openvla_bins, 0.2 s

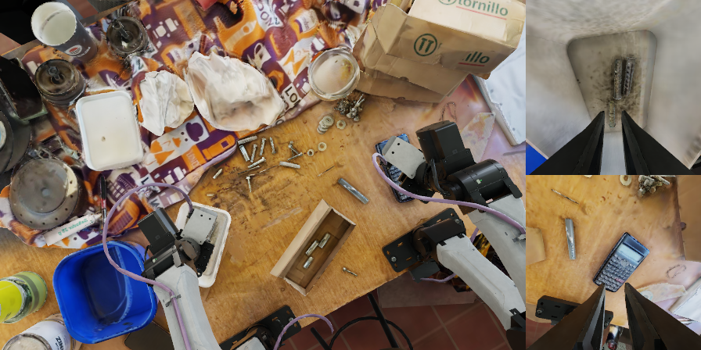R 320 -8 824, -5 -9 99, 55 -83 -5, 25. L -163 169 903, 1 5 100, 93 37 -3, 21. Camera 948, 0 -4 -100

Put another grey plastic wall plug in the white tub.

128 128 128 128 128 128 72 137 120 112 128 128 141 63
